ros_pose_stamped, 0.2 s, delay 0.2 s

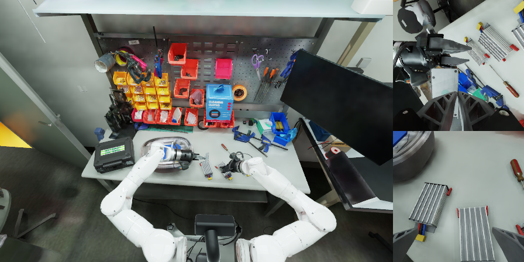R 488 -109 118, 49 45 -75, 54 -83 -15, 83. L 487 33 215, 16 -91 -38, 49 41 -77, 2. Camera -93 56 1112, 66 3 -75, 3 -100 0
right_pose: {position: {x: 0.4878, y: -0.1092, z: 0.1178}, orientation: {x: -0.903, y: -0.240, z: -0.314, w: 0.168}}
right_gripper: {position: 0.0832}
left_pose: {position: {x: 0.4870, y: 0.0334, z: 0.2152}, orientation: {x: 0.170, y: 0.813, z: -0.517, w: 0.207}}
left_gripper: {position: 0.0015}

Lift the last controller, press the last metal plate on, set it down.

right_pose: {position: {x: 0.4927, y: -0.1317, z: 0.0819}, orientation: {x: -0.913, y: -0.277, z: -0.287, w: 0.087}}
right_gripper: {position: 0.0836}
left_pose: {position: {x: 0.4889, y: 0.0349, z: 0.2111}, orientation: {x: 0.161, y: 0.811, z: -0.526, w: 0.197}}
left_gripper: {position: 0.0000}
